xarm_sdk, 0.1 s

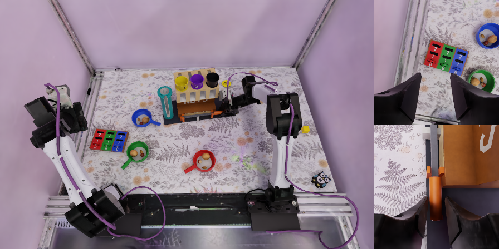R 436 -133 34, -2 84 -54, 98 11 15, 29. L 247 435 261, 75 14 -65, 19 -98 0, 46. Camera -180 15 967, 50 2 -86, 0 -100 -2
right.set_servo_cartesian([435.6, -133.0, 33.5, 164.6, -56.3, 109.4])
right.set_gripper_position(284)
left.set_servo_cartesian([247.3, 434.7, 260.9, 179.8, -49.4, 10.9])
left.set_gripper_position(452)

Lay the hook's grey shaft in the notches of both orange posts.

right.set_servo_cartesian([414.5, -134.2, 68.0, 165.6, -58.0, 110.0])
right.set_gripper_position(279)
left.set_servo_cartesian([247.2, 434.6, 261.1, 179.7, -49.4, 10.8])
left.set_gripper_position(454)
